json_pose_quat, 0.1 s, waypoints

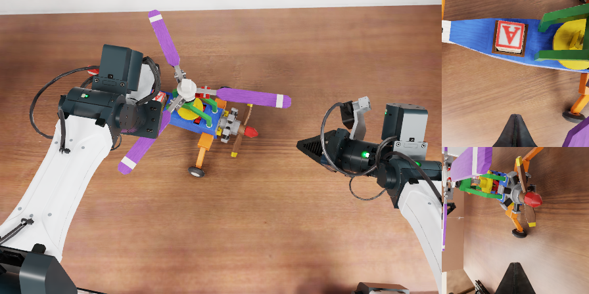R 301 -140 173, 42 76 -49, 0 -54 -84, 0. L 368 165 173, 39 -9 -92, -22 -98 0, 0. Camera 24 20 904, 36 0 -93, -3 -100 -1
{"right": {"position": [0.301, -0.140, 0.173], "rotation": [0.467, -0.858, 0.104, -0.188], "gripper": 0.000}, "left": {"position": [0.368, 0.165, 0.173], "rotation": [0.022, 0.973, -0.108, 0.201], "gripper": 0.000}}

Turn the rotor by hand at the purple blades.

{"right": {"rotation": [0.466, -0.859, 0.103, -0.187]}, "left": {"position": [0.352, 0.151, 0.182], "rotation": [0.025, 0.968, -0.129, 0.215]}}
